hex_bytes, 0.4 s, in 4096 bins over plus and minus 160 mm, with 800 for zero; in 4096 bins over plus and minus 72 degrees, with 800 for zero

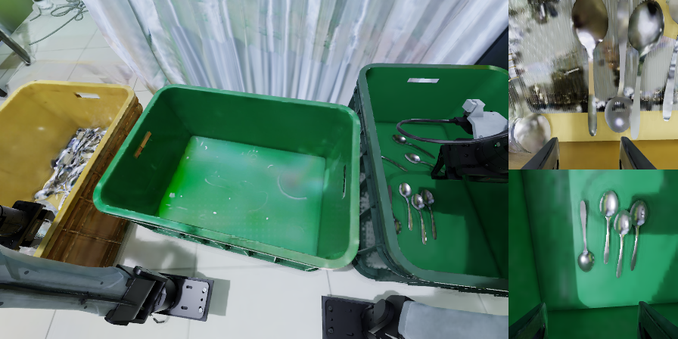R 379 396 187, 7 99 13, 99 -6 -13, 60. L -560 517 112, -5 100 2, 14 -1 99, 38. Camera 653, -5 88 47, 100 6 0

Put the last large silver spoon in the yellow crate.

8008008008008008006388AD82F3F47CD8C8800696
